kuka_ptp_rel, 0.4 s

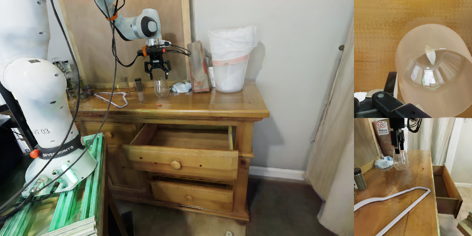R joints 33 14 10 -115 -4 128 -11, 437 398 107, -2 -1 -100, -83 55 1, 87. Camera 230 -579 348, 25 86 -45, 94 -33 -11

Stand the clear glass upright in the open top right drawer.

PTP_REL {A1 0.05, A2 0.84, A3 -0.06, A4 -0.35, A5 -0.24, A6 1.17, A7 0.18}
GRIP(87.4)
